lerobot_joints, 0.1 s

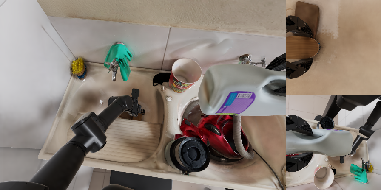R joints -152 -65 126 -94 -48 29 101, 392 -299 458, -14 48 -87, 99 7 -12, 55. L joints -45 3 -52 -29 74 46 27, 464 93 -220, 15 -8 -99, 3 -100 8, 63. Camera 174 13 757, 41 6 -91, 14 -99 0
{"right_j1.pos": -152.5, "right_j2.pos": -64.9, "right_j3.pos": 126.1, "right_j4.pos": -93.6, "right_j5.pos": -48.2, "right_j6.pos": 29.1, "right_j7.pos": 100.7, "right_grip.pos": 52, "left_j1.pos": -45.4, "left_j2.pos": 3.3, "left_j3.pos": -51.8, "left_j4.pos": -29.0, "left_j5.pos": 74.0, "left_j6.pos": 45.7, "left_j7.pos": 26.9, "left_grip.pos": 60}

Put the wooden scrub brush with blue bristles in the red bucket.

{"right_j1.pos": -152.5, "right_j2.pos": -64.9, "right_j3.pos": 126.1, "right_j4.pos": -93.6, "right_j5.pos": -48.2, "right_j6.pos": 29.1, "right_j7.pos": 100.7, "right_grip.pos": 14, "left_j1.pos": -44.5, "left_j2.pos": 5.3, "left_j3.pos": -50.4, "left_j4.pos": -34.1, "left_j5.pos": 76.3, "left_j6.pos": 48.1, "left_j7.pos": 31.2, "left_grip.pos": 38}
